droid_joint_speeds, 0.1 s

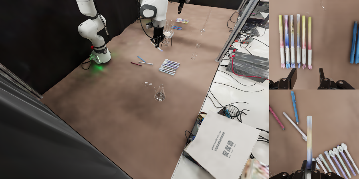R joints -4 4 27 -127 -4 130 -129, 494 -324 209, 1 -3 -100, 45 89 -2, 10. L joints -6 -14 9 -164 6 150 -5, 355 545 121, 0 0 -100, 5 -100 0, 44. Camera 886 -1148 840, -38 45 -81, 82 56 -8

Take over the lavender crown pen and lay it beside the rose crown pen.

[0.00, -0.01, 0.00, -0.02, -0.02, 0.04, 0.01, 1.00, 0.00, 0.00, 0.00, 0.00, 0.00, 0.00, 0.00, 0.50]
